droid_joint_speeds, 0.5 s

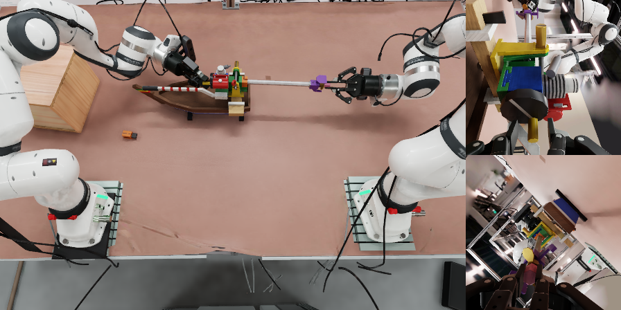R joints -15 22 -1 -145 79 90 -29, 390 -355 165, 9 100 -5, -75 3 -66, 17. L joints 10 55 -33 -99 -54 94 51, 406 97 172, -63 -78 4, 2 4 100, 40. Camera -225 8 1027, 37 -1 -93, -2 -100 0

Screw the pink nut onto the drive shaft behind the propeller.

[0.00, 0.02, 0.00, 0.05, -0.06, -0.02, 1.08, 0.99, 0.00, 0.00, 0.00, 0.00, 0.00, 0.00, 0.00, 0.55]
